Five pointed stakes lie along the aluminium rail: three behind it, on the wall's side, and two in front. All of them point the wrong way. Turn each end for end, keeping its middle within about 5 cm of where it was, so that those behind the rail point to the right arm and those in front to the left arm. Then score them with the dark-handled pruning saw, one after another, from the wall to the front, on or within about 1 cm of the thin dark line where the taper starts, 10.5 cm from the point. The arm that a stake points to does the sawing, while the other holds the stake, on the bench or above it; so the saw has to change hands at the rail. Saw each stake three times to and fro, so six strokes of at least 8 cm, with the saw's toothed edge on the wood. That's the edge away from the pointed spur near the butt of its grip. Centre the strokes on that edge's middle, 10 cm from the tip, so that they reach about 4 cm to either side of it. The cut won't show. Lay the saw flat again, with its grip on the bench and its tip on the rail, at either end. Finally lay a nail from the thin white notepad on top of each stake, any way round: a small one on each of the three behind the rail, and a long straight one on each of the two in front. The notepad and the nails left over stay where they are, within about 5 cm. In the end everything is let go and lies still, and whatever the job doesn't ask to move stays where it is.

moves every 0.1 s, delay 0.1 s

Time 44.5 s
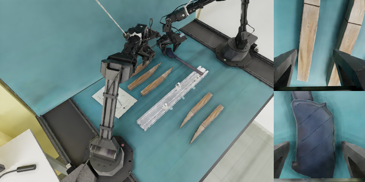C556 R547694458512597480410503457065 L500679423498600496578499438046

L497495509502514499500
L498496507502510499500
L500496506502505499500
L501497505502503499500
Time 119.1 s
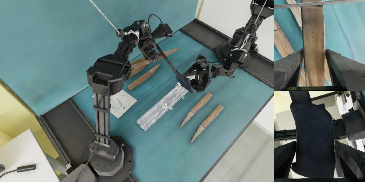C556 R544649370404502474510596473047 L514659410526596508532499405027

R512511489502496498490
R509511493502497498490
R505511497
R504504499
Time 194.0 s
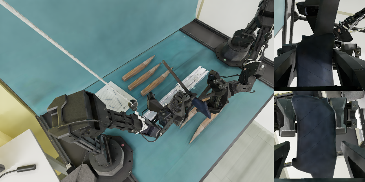C556 R553644338407504462512597479065 L554646348575510565495402520045

R496501502
R496501503
R497500502
R498500502
hold
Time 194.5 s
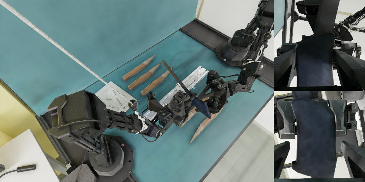C556 R553644338407504463513597479065 L554646348575510565495402520045

hold
hold
R500499500500500501460
R500499500500500501460
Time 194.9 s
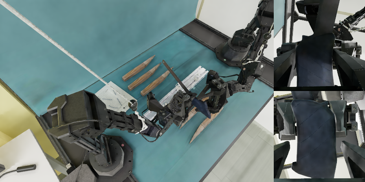C556 R552644338407504463513597479058 L554646348575510565495402520045

R500500500501500500460
R500499501500501500460
R500499501500501501460
R500499500500500501460
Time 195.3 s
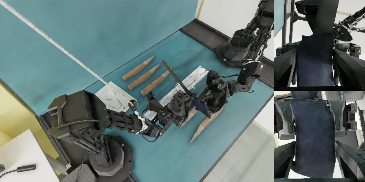C556 R552644338407504463513597479047 L554646348575510565495402520045

hold
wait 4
L500500500499499500521
L500500500499499500521
L500500500499500500518
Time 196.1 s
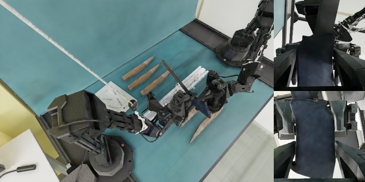C556 R552644338407503463512597479047 L554646348575510566495402521054

hold
hold
hold
hold
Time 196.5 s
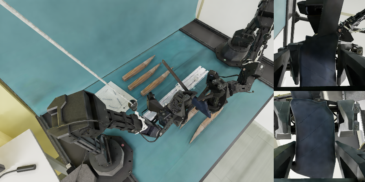C556 R552644338407503463511597479047 L554646348575511565496402521064

R506500503 L495499496
R513500506 L490498491501500501500
R524499514 L482499485503503505500
R534495519500500500490 L476501481504505508500
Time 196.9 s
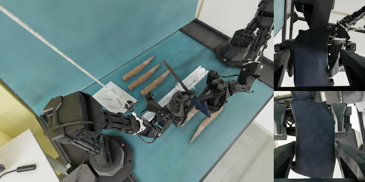C556 R554645340407504463512597480047 L552645346575510565496402520064

R529493515 L480503486503504508500
R519495524502499501490 L482506494504504511500
R511497535504499502490 L481508501505503514500
R507497534504499503490 L481508505505502513500
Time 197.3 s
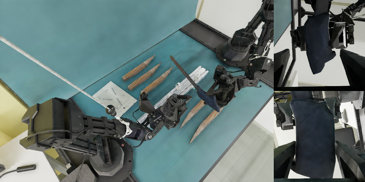C556 R563644346407504462512598481047 L546644342578514561507401514064

R503498537504499503490 L480509510505500514500
R501498540505499503490 L479509513506500515500
R499499540505499503490 L480509514506499515500
R500500541506499503490 L479509514506499516500
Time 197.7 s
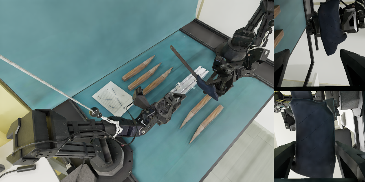C556 R564643359408503461509599486047 L539645345576521562522403506064

R501501542506499503490 L479510514506499516500
R501501540506499503490 L480510513505499515500
R500502541506499503490 L480509514505500515500
R500503542507498503490 L481509513505500516500
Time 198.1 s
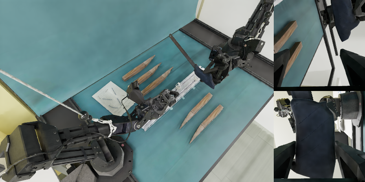C556 R563642372408501460504600493047 L532647349571529564539408499064

R500504540506499502490 L481508514505499516500
R501505541506499502490 L483505514504500515500
R502506541507498502490 L483503515503500515500
R501506539507499502490 L483502515503500514500
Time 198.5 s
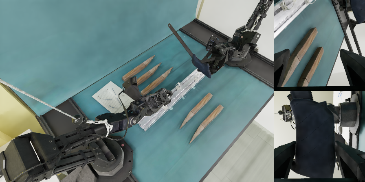C556 R563641386409499458500600498047 L526649353565538565555417494064

R500506540507499502490 L483502515503501516500
R502507540507498502490 L482502516503501517500
R501508536507499501490 L483502514502501515500
R501509528506499500490 L481502516502501516500
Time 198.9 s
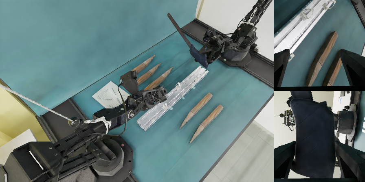C556 R563640400410498457495600505047 L520651357558548566570430490064

R502509521505499499490 L479502517501503519500
R502509513517500505490 L476503520499503520500
R501509507529500511490 L476505520497503521500
R502509501541500517490 L476505519496504521500
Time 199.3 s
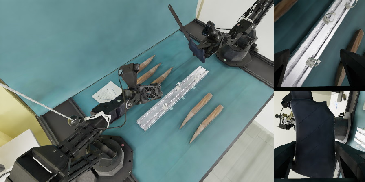C556 R563640407410498456488597519047 L512652362548560564584449484064

R501509502548501520490 L476504519495505521500
R500509502551502522490 L475504519494506520500
R500509502551502522490 L475504519493507520500
R500509502551501522490 L476504518492507519500
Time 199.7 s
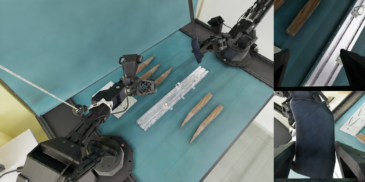C556 R563640407410498456464562570047 L503654367536574557593471479064

R501509501551501522490 L476504518490508518500
R500508501551501522490 L476503518490509517500
R501508501550501522490 L476503518489509516500
R500508501550501522490 L476502517488510515500
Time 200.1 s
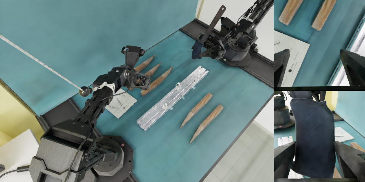C556 R563640407410497456456492589047 L495656373523587543595490469064

R500508501550502522490 L476502517488510514500
R500508501550502522490 L476502516487510513500
R501508500549501521490 L477502517486511512500
R501508500542501518490 L477501516486511511500
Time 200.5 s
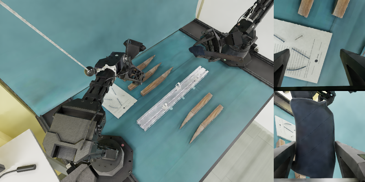C556 R563640407410497456472427562047 L487658377512596526589501455064

R501508500533501513490 L479500515488510509500
R501509500522501508490 L483500511491507506500
R500509500510501502490 L487499509492505504500
R500509501503501499490 L489499508493504503500
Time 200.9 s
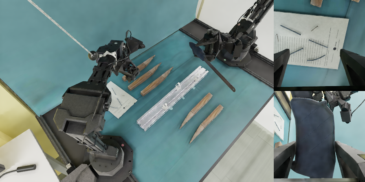C556 R563640406410497456489405528047 L481659381504599511582503443064

R500510501 L490499508494503503500
R500509501500500497490 L490498507495503503500
R500509501500500497490 L491498506495503502500
R500510501499501496490 L491498506496503502500
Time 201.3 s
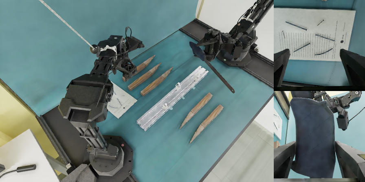C556 R563640406411497455490404526047 L478659383500600503578501438064

R500509501499501497490 L491498506496503502500
R500506501 L494497505497501501500
R501502500 L496497503
L498497502
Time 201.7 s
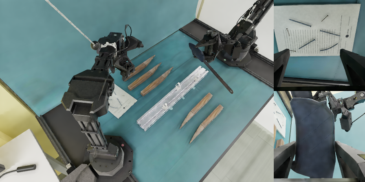C556 R563642407410499456488404527047 L476660384498600498575500434064

L498497502
L498497502
L498497502
L498498501
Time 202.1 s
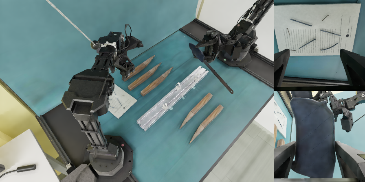C556 R563642407410499456487405527047 L475659384498600497576500435064

hold
hold
hold
hold
R499500504502501499490 L500501500501502500460
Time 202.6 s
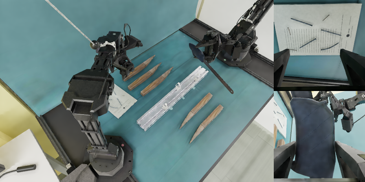C556 R563642406410499456487405527047 L475659385498600498576500435064

R498501508504502497490 L501503499500505500460
R494504520509505493490 L501508497500511500469
R491506530513507491490 L501513494500516500488
R488506536515508489490 L502517492500519500500
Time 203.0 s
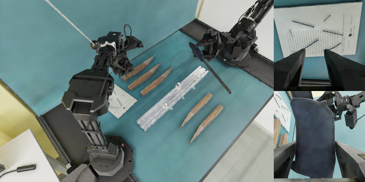C556 R563643410409507458483404521047 L475660385498600498570500429022

R487504536516508488490 L502517492500520500500
R488503534516507486490 L502516492500520500500
R488502533515507485490 L503517491499521500500
R488501533513506484490 L504517491499521500500
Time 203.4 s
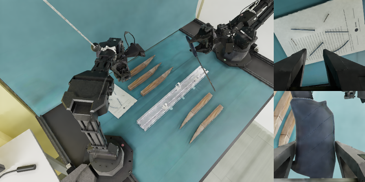C556 R560647422409529470469405503047 L475665383498600499550500414021

R489502533511505483490 L504517491499521500500
R489501532511504483490 L504518491499521500500
R489501532511503482490 L505519490499521500500
R489502530511502481490 L505522490499519500500
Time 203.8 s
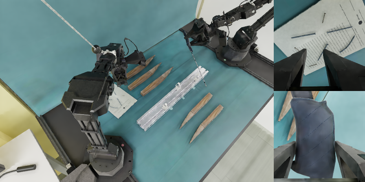C556 R558649434416551480449414492047 L475670382499600499527500404021

R490504529510501480490 L505524491499516500500
R492507526508499480490 L504528492499511500500
R492509524506499479490 L504532493498506500500
R493511522504498478490 L504528494498503500500
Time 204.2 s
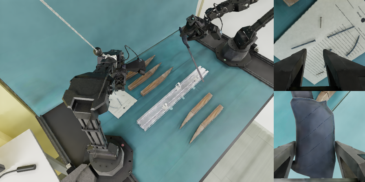C556 R556652443432572488430431483047 L475677381499600500511501401021

R493511521503498479490 L504522494
R493510521502497479490 L504514493
R494510520501496479490 L504509493
R494510520500496478490 L504506493
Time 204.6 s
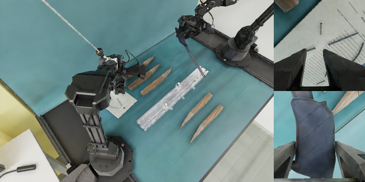C556 R554657450453588489415452478047 L475682381499600500510501401021

R495510520499495478490 L504505493498502500500
R495509520498495479490 L504505493498502500500
R495509521497494479490 L504505493
R495508520496494480490 L503504495
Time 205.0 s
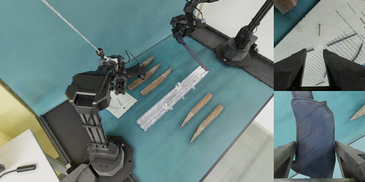C556 R553662456479597486407476473047 L476683380499600500509500400021

R496508520494494480490 L501502497
R496515519495494483490
R496521517496495486490
R496525512498497492490
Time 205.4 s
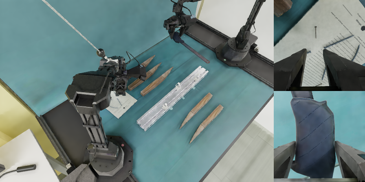C556 R552668462503598481405497468047 L476684379499600499509499400021

R497523508500498497490
R497518506
R499516505
R502514504
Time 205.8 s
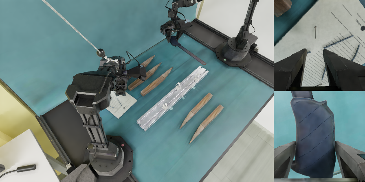C556 R550677464507598481406500467047 L476684379499600499509499400021

R502510504
R502508504500499499490
R503507503
R503507503
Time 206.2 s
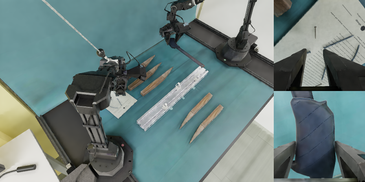C556 R549681465507598482406500466047 L476684379499600499509499400021

R503507502
R503507502500499499490
R503504502
R504501502
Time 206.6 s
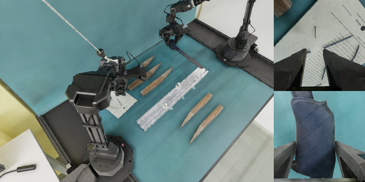C556 R549684465507598482406501466047 L476684379499600499509499400021

R504499502
R504498502
R504498501
R504498501
R503498501
R502498502
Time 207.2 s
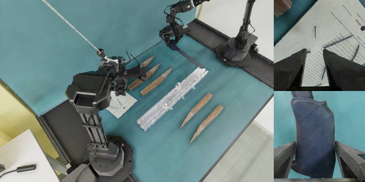C556 R550684465508598482406501466047 L476684379499600499509499400021

R500498501
hold
R499498500
R499498500
R499498500
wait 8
R499508500 L501508500
R499516500501500501490 L503514501
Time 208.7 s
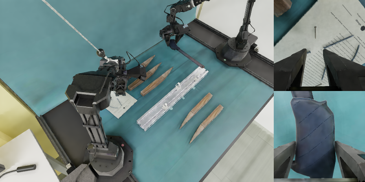C556 R550684465508598482406501466047 L476684379499600499509499400021

R501516500 L503514500
R503520499 L503514499
R504521498 L502515499
R504521498 L502515499
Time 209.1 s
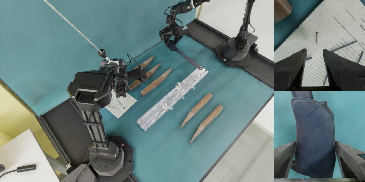C556 R549687466505598483406499466047 L477688379499600500508500400021

R504519498 L503513499
R504517498499499498490 L503512498
R504514498 L502509498
R505514498 L501509499
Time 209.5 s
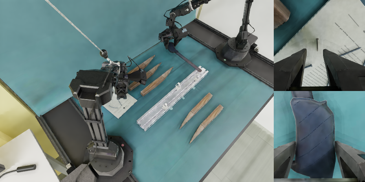C556 R549690466505598483406499465047 L477691379499600500508500400020

R504515499 L501510498
R504515499 L501510498
R504513499 L501507498
R505510499 L501504498
